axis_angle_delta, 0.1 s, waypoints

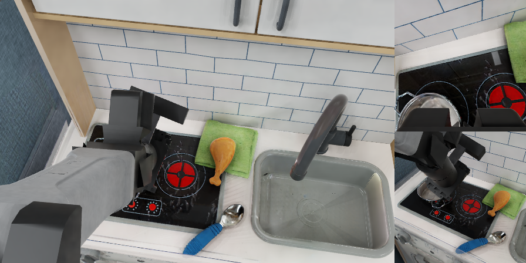R 381 41 86, 56 7 -82, -18 -96 -20, 5. Camera 95 -108 679, 55 8 -83, 15 -99 0

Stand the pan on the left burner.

position: 1.9 0.1 -0.1; rotation: -0.37 -0.92 -0.09 3.1; gripper: 0.0
